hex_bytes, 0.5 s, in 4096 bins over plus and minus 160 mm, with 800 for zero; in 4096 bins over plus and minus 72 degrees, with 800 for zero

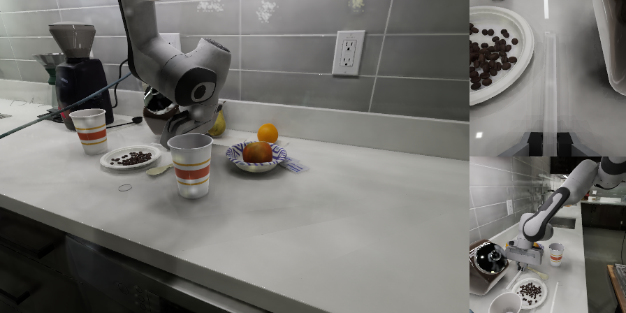R -139 271 681, -36 92 18, 44 -1 90, 11. Camera 296, 0 41 91, 100 0 0

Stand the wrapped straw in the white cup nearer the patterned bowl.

8D55AB3409E85017FBE0C
